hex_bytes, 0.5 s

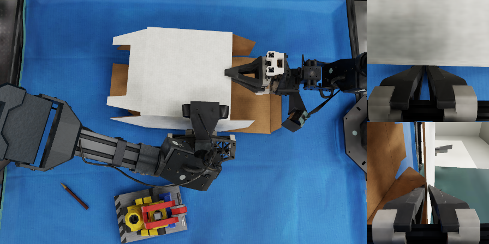R 120 662 245, -99 9 5, -9 -100 -2, 2. L 55 775 134, 2 85 53, 100 -1 -3, 0. Camera 789, 2 98 20, 100 -2 0

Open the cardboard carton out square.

80580C7FD7F38137F7FFF7FD7F680A800800800FFF
